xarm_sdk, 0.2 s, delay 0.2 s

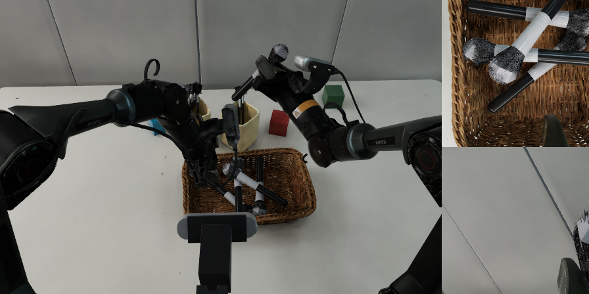R 429 -110 326, 89 44 13, 44 -74 -51, 18. L 285 3 174, 8 -35 -93, -100 -6 -6, 40. Camera -240 -1 834, 66 -2 -75, -3 -100 0
right.set_servo_cartesian([429.2, -110.2, 325.6, -76.0, -58.1, -75.8])
right.set_gripper_position(148)
left.set_servo_cartesian([284.9, 2.9, 174.5, -176.1, -20.9, -88.0])
left.set_gripper_position(333)

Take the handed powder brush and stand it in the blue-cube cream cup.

right.set_servo_cartesian([464.5, -62.1, 313.1, -85.8, -69.2, -62.9])
right.set_gripper_position(0)
left.set_servo_cartesian([275.1, 3.8, 168.5, -170.1, -16.7, -103.6])
left.set_gripper_position(337)
